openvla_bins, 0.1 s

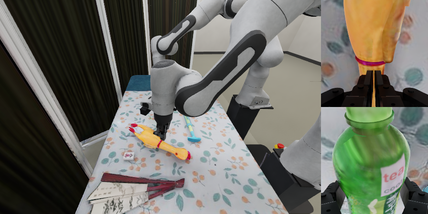R 15 -146 987, 13 96 26, 97 -18 16, 56. L 12 131 609, 1 81 59, 49 -52 70, 4. Camera 550, 0 -81 -59

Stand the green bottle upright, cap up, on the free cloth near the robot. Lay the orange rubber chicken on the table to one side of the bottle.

128 128 128 128 128 128 51 128 129 128 128 128 128 134
